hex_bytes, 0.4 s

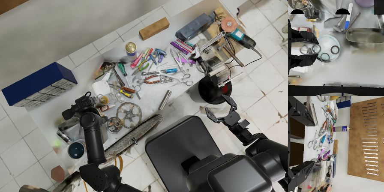R 391 955 71, -58 28 76, 79 -3 61, 108. L -332 1056 54, -7 99 9, -49 -11 87, 33. Camera 1110, 0 100 9, 100 0 0

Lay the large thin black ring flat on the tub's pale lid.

8008008008008008000007F08097D98008008098E8
